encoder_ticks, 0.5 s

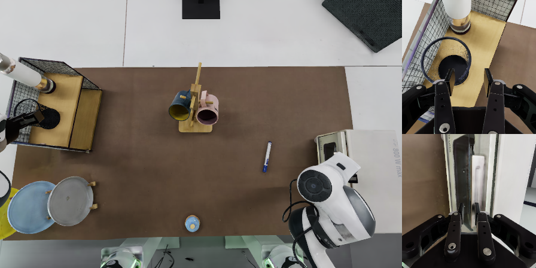R joints -2 -18 11 -140 -40 109 28, 423 -477 193, 1 -66 -75, -2 -75 66, 22. L joints 9 -7 2 -122 -1 149 0, 637 546 290, 55 14 -82, 26 -97 0, 45. Camera 479 12 882, 15 -1 -99, -2 -100 1
2028,1838,2170,454,1596,3290,2371,22,2148,1972,2068,666,2037,3744,2045,45

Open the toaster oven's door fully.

2067,1923,2230,472,1634,3281,2475,22,2148,1973,2068,666,2037,3744,2045,45
